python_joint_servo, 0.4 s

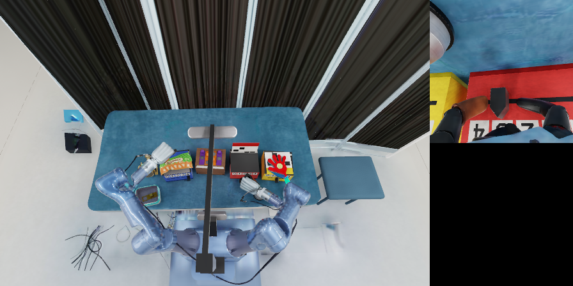R joints 44 -91 -29 -68 -88 85 -64, 365 -209 54, 69 -16 -70, 23 97 0, 34, tips 2 100 114, -9 129 136, -13 79 74, -29 84 66, -47 88 59. L joints -64 -64 32 -89 74 82 7, 448 237 209, 18 -18 -97, 68 -69 25, 25, tips -2 102 112, 15 127 134, 23 76 91, 36 81 75, 55 88 71. Camera -86 -26 1383, 46 1 -89, -1 -100 -2
right.servo_j([0.766, -1.594, -0.510, -1.194, -1.542, 1.487, -1.117])
right.gripper.move(0.034)
right.move_thumb(0.002, 0.100, 0.114)
right.move_index(-0.009, 0.129, 0.136)
right.move_middle(-0.013, 0.079, 0.074)
right.move_ring(-0.029, 0.084, 0.066)
right.move_little(-0.047, 0.088, 0.059)
left.servo_j([-1.113, -1.119, 0.555, -1.548, 1.292, 1.431, 0.123])
left.gripper.move(0.025)
left.move_thumb(-0.002, 0.102, 0.112)
left.move_index(0.015, 0.127, 0.134)
left.move_middle(0.023, 0.076, 0.091)
left.move_ring(0.036, 0.081, 0.075)
left.move_little(0.055, 0.088, 0.071)

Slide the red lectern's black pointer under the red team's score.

right.servo_j([0.822, -1.630, -0.465, -1.272, -1.487, 1.429, -1.196])
right.gripper.move(0.019)
right.move_thumb(0.003, 0.102, 0.110)
right.move_index(-0.008, 0.122, 0.133)
left.gripper.move(0.030)
left.move_thumb(-0.002, 0.102, 0.111)
